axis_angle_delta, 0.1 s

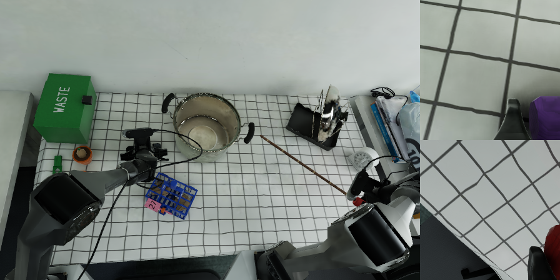R 135 -594 134, 6 -13 -99, 75 -65 13, 30. L 398 65 14, 62 6 -79, 9 -100 0, 57. Camera -1 12 864, 44 -19 -88, -10 -98 16

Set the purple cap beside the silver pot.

right position: -0.3 -0.1 0.1; rotation: -0.94 0.19 0.28 0.9; gripper: 0.0
left gripper: 5.8
